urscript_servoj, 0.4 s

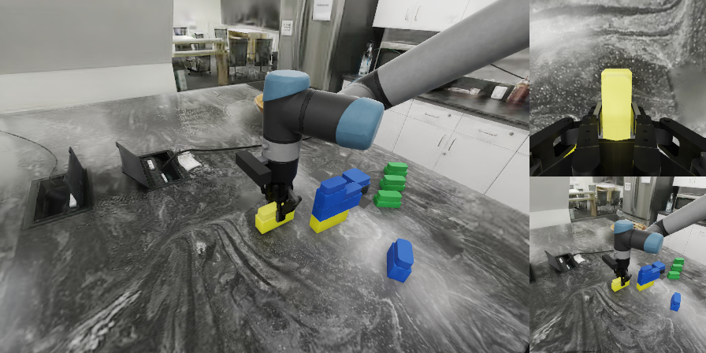R joints -179 -59 99 -129 -90 -66, 617 141 43, -1 0 -100, 92 -40 -1, 29. Camera 431 499 424, 43 -70 -58, -84 -54 4
servoj([-3.1308, -1.0361, 1.7209, -2.2512, -1.5712, -1.1465])
rq_move(168)

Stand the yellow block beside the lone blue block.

servoj([-3.0603, -1.2250, 1.8851, -2.2288, -1.5711, -1.0760])
rq_move(255)
